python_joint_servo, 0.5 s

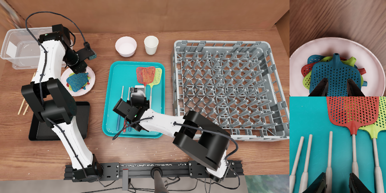R joints 57 118 68 -16 41 51, 330 58 41, 72 -7 -69, -5 -100 5, 24. L joints 11 134 120 -70 3 61, 472 338 90, 10 -4 -99, -76 -65 -5, 22. Camera 70 35 793, 33 0 -94, -2 -100 -1
right.servo_j([1.002, 2.062, 1.181, -0.284, 0.710, 0.889])
right.gripper.move(0.024)
left.servo_j([0.195, 2.336, 2.088, -1.222, 0.050, 1.067])
left.gripper.move(0.022)

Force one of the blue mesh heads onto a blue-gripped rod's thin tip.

right.servo_j([1.046, 2.124, 1.287, -0.329, 0.732, 0.947])
